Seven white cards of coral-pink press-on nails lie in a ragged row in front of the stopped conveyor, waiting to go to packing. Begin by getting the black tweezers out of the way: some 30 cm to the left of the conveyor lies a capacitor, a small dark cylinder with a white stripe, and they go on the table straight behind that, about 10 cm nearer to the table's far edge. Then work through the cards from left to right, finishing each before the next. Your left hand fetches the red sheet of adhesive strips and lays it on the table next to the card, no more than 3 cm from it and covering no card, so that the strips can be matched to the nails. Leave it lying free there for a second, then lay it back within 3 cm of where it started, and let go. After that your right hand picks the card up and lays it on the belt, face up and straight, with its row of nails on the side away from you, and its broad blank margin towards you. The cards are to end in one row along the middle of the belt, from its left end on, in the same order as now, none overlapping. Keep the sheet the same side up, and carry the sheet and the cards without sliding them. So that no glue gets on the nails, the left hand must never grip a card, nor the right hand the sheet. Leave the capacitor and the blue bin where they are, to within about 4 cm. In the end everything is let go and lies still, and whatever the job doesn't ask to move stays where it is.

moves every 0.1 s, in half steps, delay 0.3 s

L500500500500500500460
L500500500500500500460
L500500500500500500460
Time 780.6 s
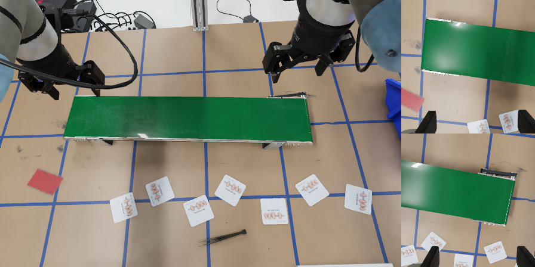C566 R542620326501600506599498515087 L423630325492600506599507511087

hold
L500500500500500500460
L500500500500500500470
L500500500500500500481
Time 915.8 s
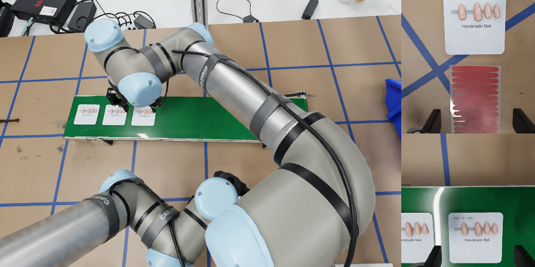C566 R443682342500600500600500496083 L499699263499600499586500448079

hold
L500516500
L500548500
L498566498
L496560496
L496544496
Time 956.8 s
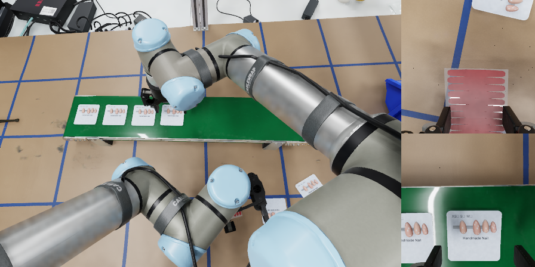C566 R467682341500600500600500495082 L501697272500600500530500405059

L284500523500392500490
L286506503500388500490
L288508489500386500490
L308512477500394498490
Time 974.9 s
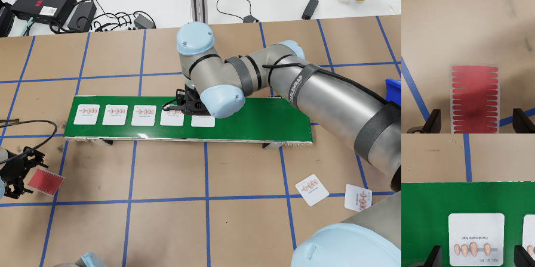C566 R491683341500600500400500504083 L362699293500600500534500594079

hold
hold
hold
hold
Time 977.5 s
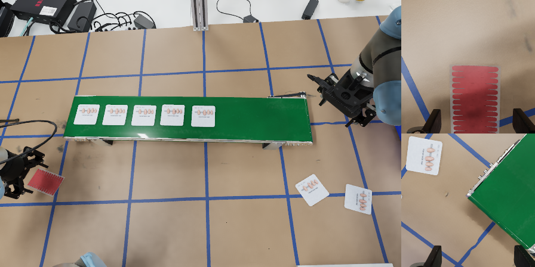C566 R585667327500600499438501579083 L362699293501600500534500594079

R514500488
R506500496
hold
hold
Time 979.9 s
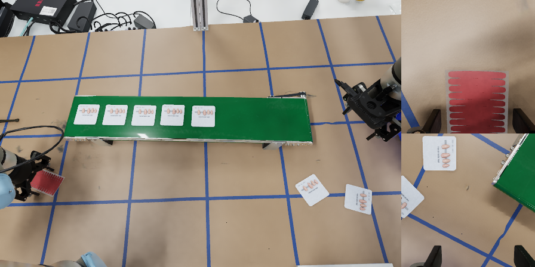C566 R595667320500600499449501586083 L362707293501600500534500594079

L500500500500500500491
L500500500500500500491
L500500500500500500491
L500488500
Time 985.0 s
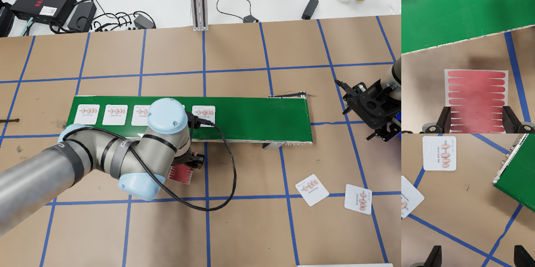C566 R595667320500600499449501586083 L484694302500600500595500468059

L732518411500570500490
L742522383500574500490
L694520401500560500490
L694522385500560500490
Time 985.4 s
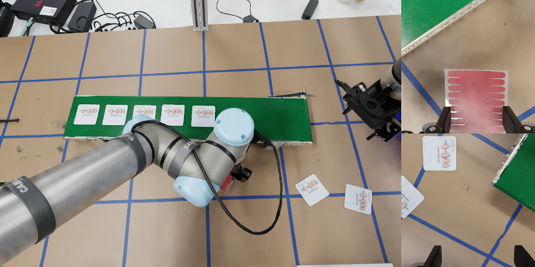C566 R595667320500600499449501586083 L514696295500600500580500439059

L668522389500552500490
L636518404500542500490
L596514430500530500490
L558508456500518500490
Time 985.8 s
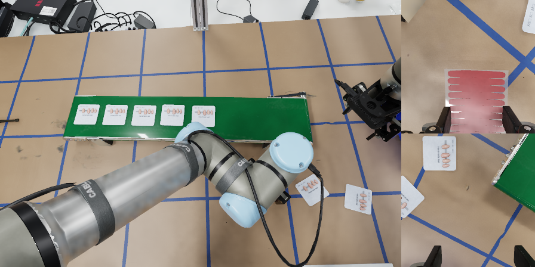C566 R595667320500600499449501586083 L539698282500600500561500420059

L530504478500510500490
L514502490
L508502496
hold
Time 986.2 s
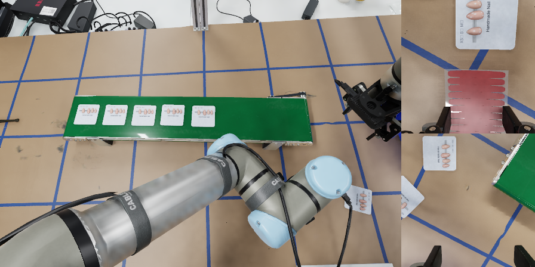C566 R595667320500600499449501586083 L550700274500600500551500414059

hold
hold
hold
hold
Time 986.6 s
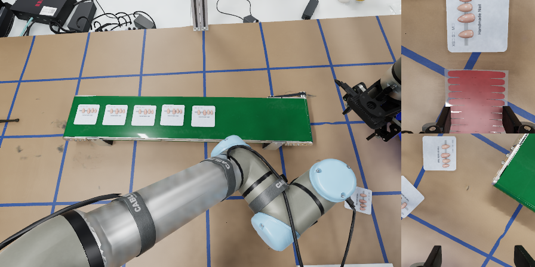C566 R595667320500600499449501586083 L551700273500600500550500413059

hold
L500512500
L506538500
L508552500
L506548500
L504536498
L502522498
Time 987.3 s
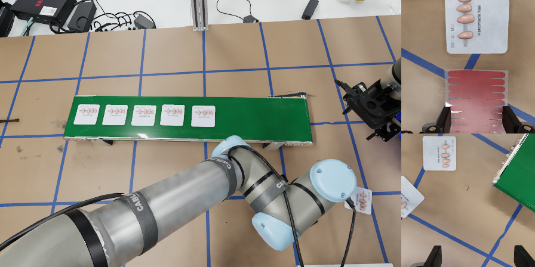C566 R595667320500600499449501586083 L552702273500600500550500413059

L500512498
L500506498
hold
hold
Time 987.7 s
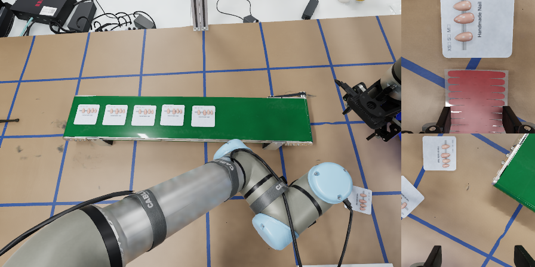C566 R595667320500600499449501586083 L553706273500600500550500413059

hold
hold
L500498500500500500520
L500498500500500500520
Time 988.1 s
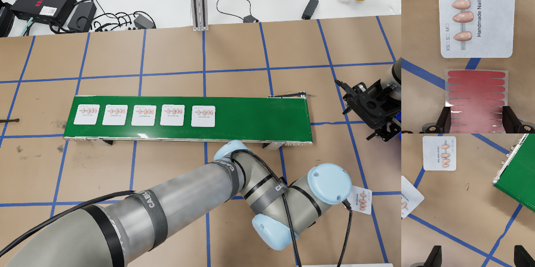C566 R595667320500600499449501586083 L553707273500600500550500413059

L500486500500500500520
L500474500500500500520
L500462500500500500510
L502452502
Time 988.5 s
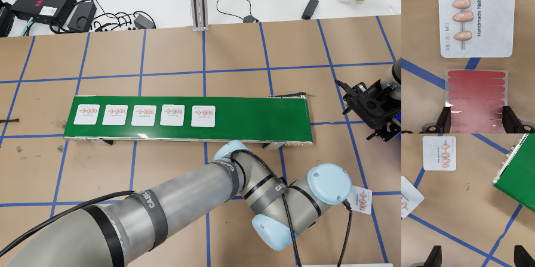C566 R595667320500600499449501586083 L552707273500600500550500413069

L502448502
L502458502
L502470502
L502480502
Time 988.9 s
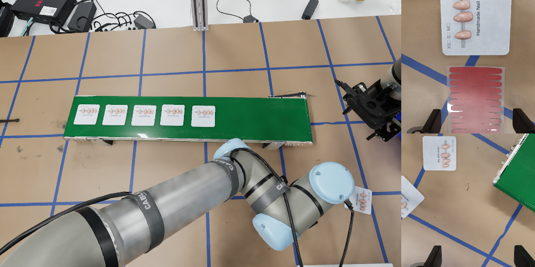C566 R595667320500600499449501586083 L552703272499600500550500413079

L502488502
L502494502
hold
hold
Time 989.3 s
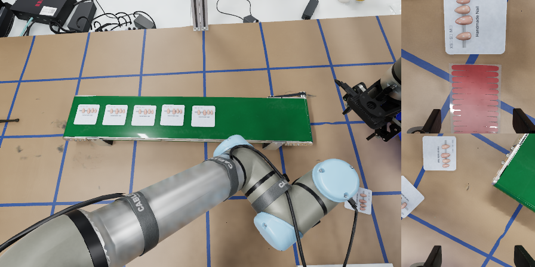C566 R595667320500600499449501586083 L552699272499600500550500413079

hold
hold
L500520500
L500550500
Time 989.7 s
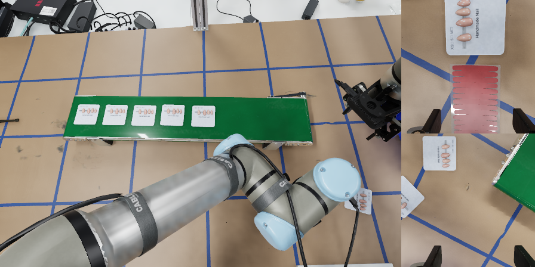C566 R595667320500600499449501586083 L552699273500600500550500413079

L500568500
L498562498
L498546498
L498528498
L496518498
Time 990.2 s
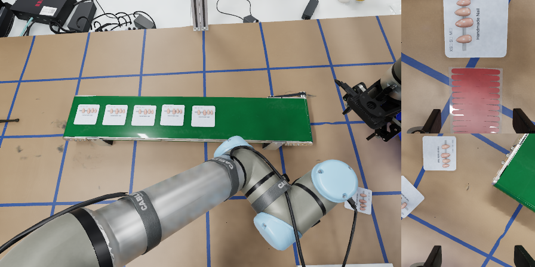C566 R595667320500600499449501586083 L553702273500600500550500413079

L496510498
L498504498
hold
L500496500
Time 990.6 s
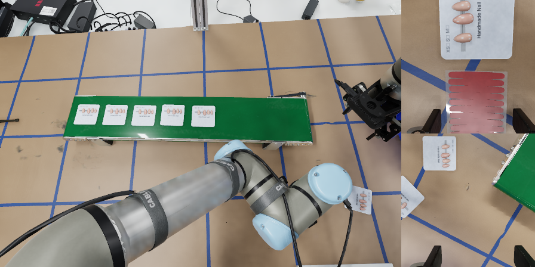C566 R595667320500600499449501586083 L553707273500600500550500413079

L500494500
L500494500
L500494502
L502494502
L502496502
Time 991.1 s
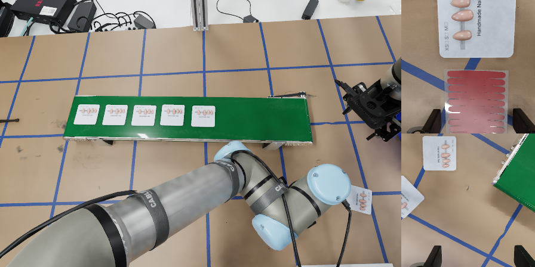C566 R595667320500600499449501586083 L552708272499600500550500413079

L502496502
hold
hold
hold
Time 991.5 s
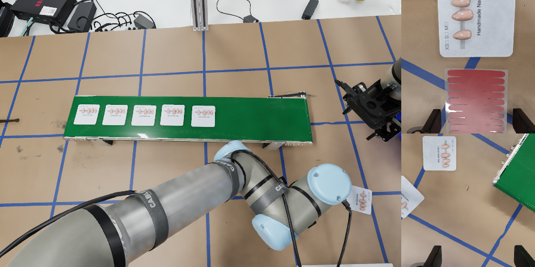C566 R595667320500600499449501586083 L552707273499600500550500413079

hold
L500502500500502500471
L500504500500502500471
L500504500500500500471
hold
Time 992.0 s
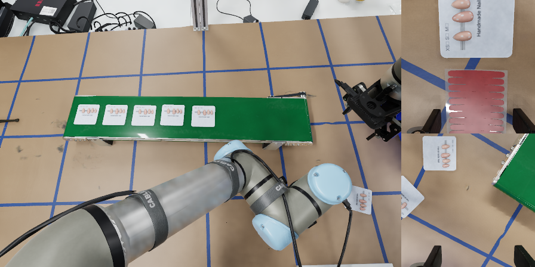C566 R595667320500600499449501586083 L553707273500600500550500413079

L498504500500500500486
L496506498
L496504498
L496504498
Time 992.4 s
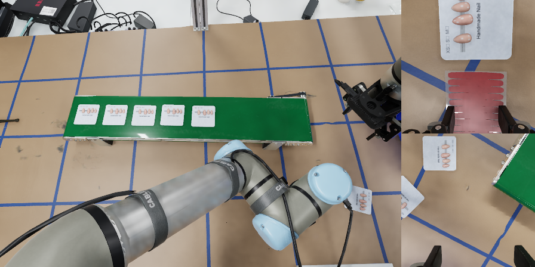C566 R595667320500600499449501586083 L553706273500600500549500413051

L496492498
L496480498
L496468498
L498458498
L500452498
L500460500
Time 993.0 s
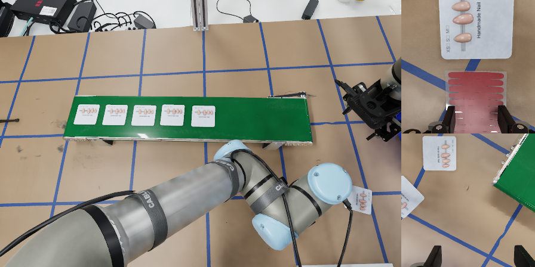C566 R595667320500600499449501586083 L553706273500600500549500413050

L500472498
L500482498
L500490498
L500494500
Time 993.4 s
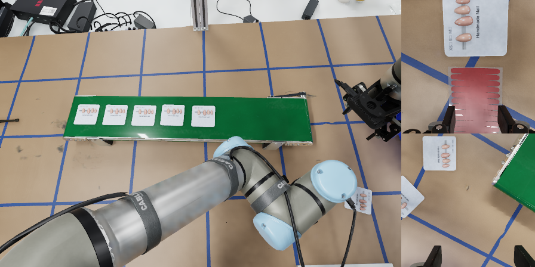C566 R595667320500600499449501586083 L552701273500600500549500413050

hold
hold
L500498500500500500529
L500500500500500500529
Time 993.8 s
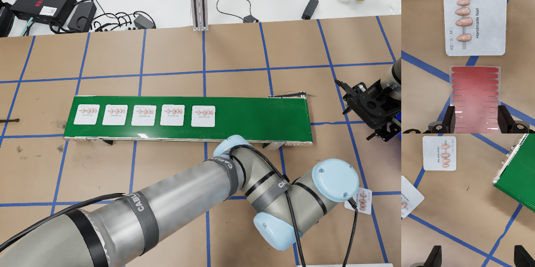C566 R595667320500600499449501586083 L552700273500600500549500413050

L500500500500500500529
L500500500500500500528
L500500500500500500514
hold
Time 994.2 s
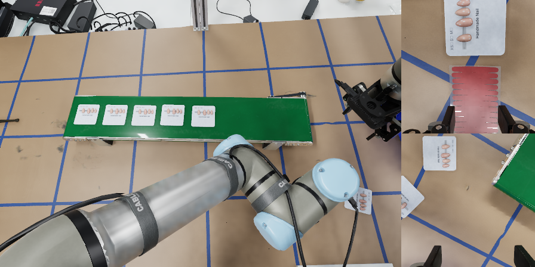C566 R595667320500600499449501586083 L552699273500600500549500413058

hold
L500518500
L500548500
L500564500
L496560498
L496544498
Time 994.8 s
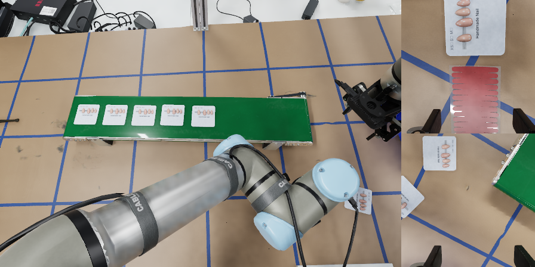C566 R595667320500600499449501586083 L553699273500600500549500413079

L496528498
L496516498
L498512498
L498508498
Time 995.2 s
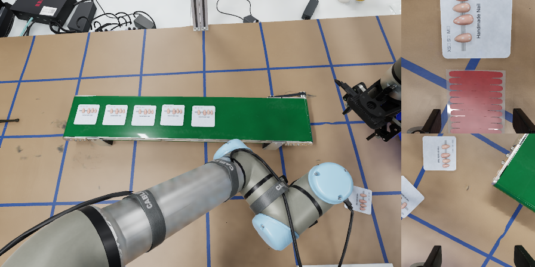C566 R595667320500600499449501586083 L553705273500600500549500413079

L498504500
hold
hold
hold
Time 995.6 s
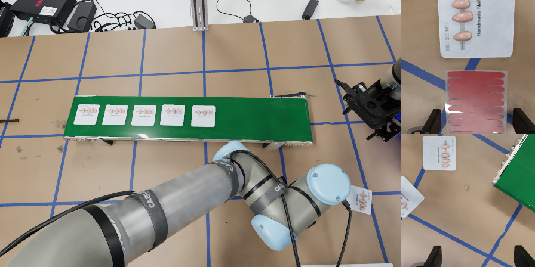C566 R595667320500600499449501586083 L552707273500600500549500413079

hold
L500498500500498500471
L500498500500498500471
L502498500500498500471
hold
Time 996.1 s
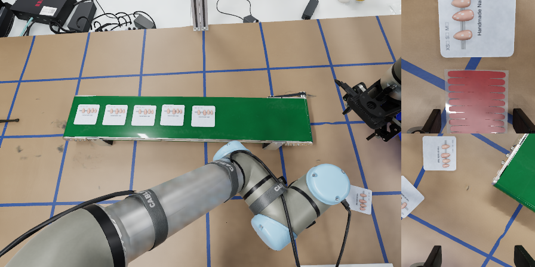C566 R595667320500600499449501586083 L552708273500600500549500413079

L502496500500500500486
L502498500500500500491
L500498500500500500491
L500500500500500500491
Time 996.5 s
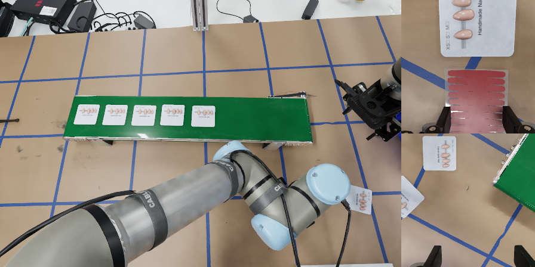C566 R595667320500600499449501586083 L552707273500600500550500413059

L500488500
L500476500
L500464500
L500456500
L500452500
L500462500
L500474500
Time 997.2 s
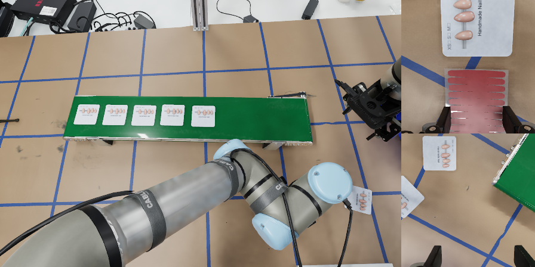C566 R595667320500600499449501586083 L552705273500600500550500413059

L500484500
L500492500
L500496500
hold
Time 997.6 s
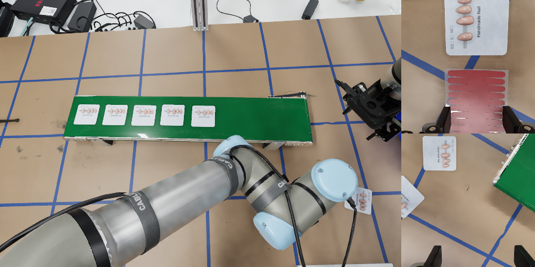C566 R595667320500600499449501586083 L552700273500600500550500413059

hold
hold
L488502510500498500490
L454496536500486500490
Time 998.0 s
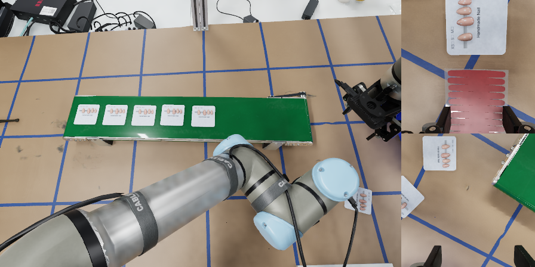C566 R595667320500600499449501586083 L552699273500600500550500413059

L400488574500468500490
L334482615500448500490
L264474643500426500490
L298480617500438500490
L250478617500424500490
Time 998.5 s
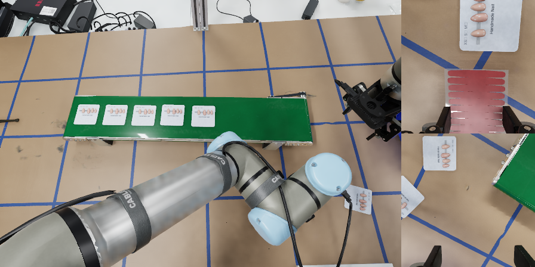C566 R595667320500600499449501586083 L547699277500600500554500416059

L312486579498444500490
L258486577498428500490
L210486565498412500490
L256490547500426500490
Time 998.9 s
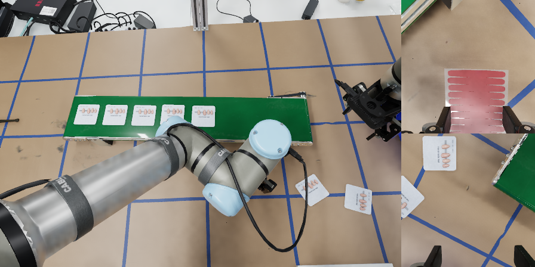C566 R595667320500600499449501586083 L521696293500600500576500434059

L220494527500412500490
L294498511500434500490
L262502489500420500490
L244508465500410500490
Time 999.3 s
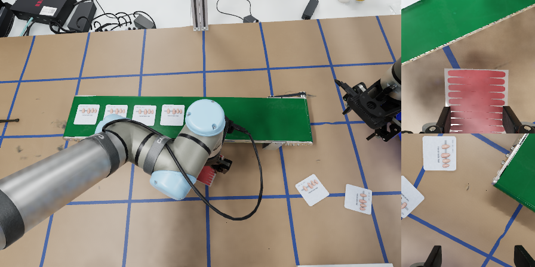C566 R595667320500600499449501586083 L491694301500600500592500461059

L292508465500426500490
L286512443500420500490
L300518427500420500490
L314522417500420500490
